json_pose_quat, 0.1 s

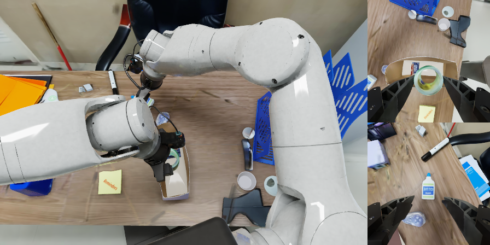R 550 -50 96, 23 25 -94, 73 -69 0, 67. L 261 -40 182, -5 -26 -96, -99 16 1, 56. Camera 90 -23 770, 40 -15 -90, -34 -94 0
{"right": {"position": [0.550, -0.050, 0.096], "rotation": [0.069, -0.905, -0.389, -0.159], "gripper": 0.067}, "left": {"position": [0.261, -0.040, 0.182], "rotation": [0.104, 0.644, -0.753, 0.084], "gripper": 0.056}}

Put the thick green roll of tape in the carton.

{"right": {"position": [0.550, -0.051, 0.095], "rotation": [0.070, -0.905, -0.388, -0.159]}, "left": {"position": [0.253, -0.047, 0.178], "rotation": [0.099, 0.638, -0.760, 0.081], "gripper": 0.015}}
